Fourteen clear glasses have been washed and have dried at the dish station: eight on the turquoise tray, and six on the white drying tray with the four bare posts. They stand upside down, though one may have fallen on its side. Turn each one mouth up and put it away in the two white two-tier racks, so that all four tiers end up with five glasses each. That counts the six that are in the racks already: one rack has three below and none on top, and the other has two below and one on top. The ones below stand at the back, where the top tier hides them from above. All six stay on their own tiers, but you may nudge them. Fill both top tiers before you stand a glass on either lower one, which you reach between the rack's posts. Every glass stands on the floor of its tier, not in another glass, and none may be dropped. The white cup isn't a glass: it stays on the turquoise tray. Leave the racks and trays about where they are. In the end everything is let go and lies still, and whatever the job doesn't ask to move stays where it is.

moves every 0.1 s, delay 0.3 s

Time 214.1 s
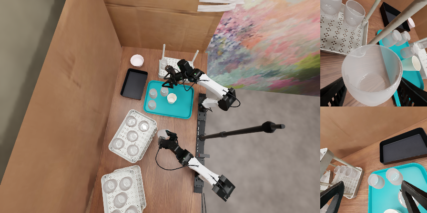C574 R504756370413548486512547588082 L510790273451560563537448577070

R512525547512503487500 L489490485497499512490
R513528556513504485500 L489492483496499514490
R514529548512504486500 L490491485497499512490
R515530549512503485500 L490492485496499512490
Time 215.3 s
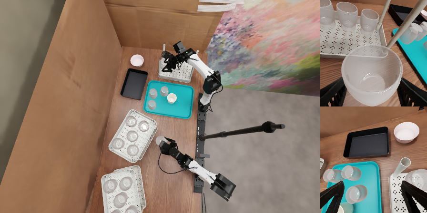C574 R505767406428569495513522597082 L506800261438555555551476582070

R527539545509499481500 L489493489494499512490
R526538540508500482500 L488492491494499511490
R525537536506501483500 L487492493495499510490
R526536531505501484500 L489494493495499509490
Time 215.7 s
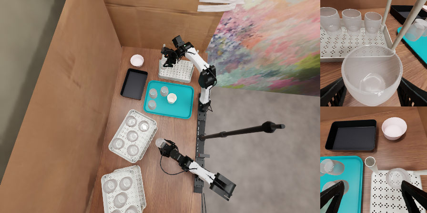C574 R507772419435576498510511599082 L504802258433551553556488582070

R526532526503502486500 L490494493496498507490
R524531520502503487500 L488493496498498505490
R521530516501504488500 L487491499500497504490
R519531514501504488500 L486489501501497503490
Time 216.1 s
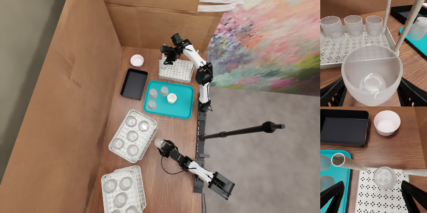C574 R507777426440580501507504600082 L502802257429548552558497581070

R518532513501504489500 L484485503502497504490
R517533512500504489500 L482481504502498504490
R518534510499505489500 L480477506503498505490
R519536508498505488500 L480474507504498506490
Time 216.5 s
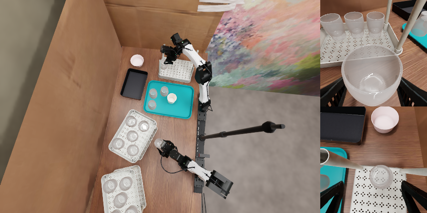C574 R507779429442581503507502600082 L502805256430551550558500582070

R520535507497505488500 L482476505504498506490
R521535505496505488500 L485477504503498505490
R521534505496505488500 L485476503503498505490
R521532505497504489500 L485475503504498506490
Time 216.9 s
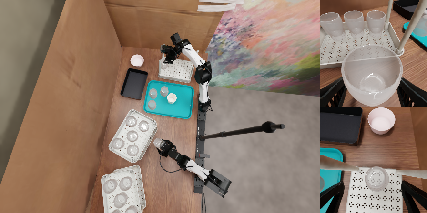C574 R507780431442581505507499600082 L500805257430551550558500582070

R521531505497504489500 L486476503504498506490
R520531504497504489500 L486477503503498505490
R518528503497504490500 L488480502503498505490
R515520502498503492500 L492485501502499503490
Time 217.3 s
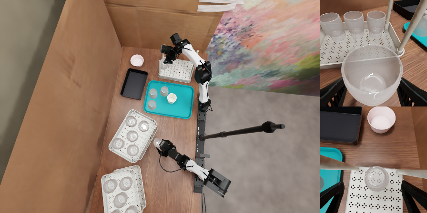C574 R507781431442582504507500600082 L500805258429551550558500582070

R511510503500502495500 L497493499
R507503503 L498494499
R504500502 L499495499
L499497499
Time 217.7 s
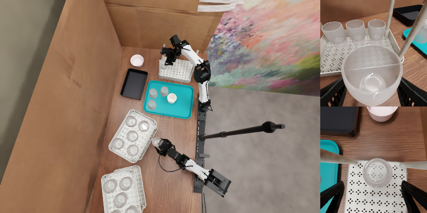C574 R510788431449586503509502600082 L497801259428547550557501582070

hold
hold
hold
hold
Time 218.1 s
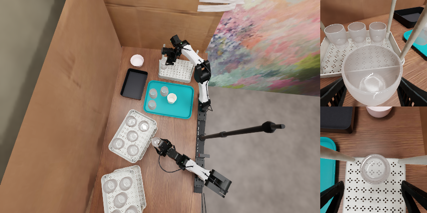C574 R511789432451587504511502599082 L497799259427546550557501582070

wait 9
R497505500 L492498504502497502490
R495511501499501500500 L484496508503495504490
R494515501 L472498515504493505490
R492517501 L468505518504492503490
R491520500 L469516520503493502490
